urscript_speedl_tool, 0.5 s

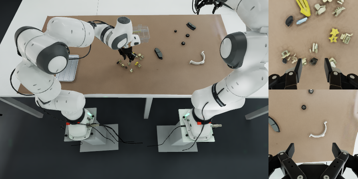R 418 650 819, 6 100 -6, 100 -6 -4, 87. L -64 919 685, 0 100 -1, 84 -1 -53, 45. Camera 987, -2 90 43, 100 2 0

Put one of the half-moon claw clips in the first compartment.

speedl(in_tool([0.000, 0.000, 0.000, 0.00, 0.00, 0.00]), a=5) # right
rq_move(0) # right
speedl(in_tool([0.001, 0.000, 0.000, 0.00, 0.00, 0.00]), a=5) # left
rq_move(122) # left
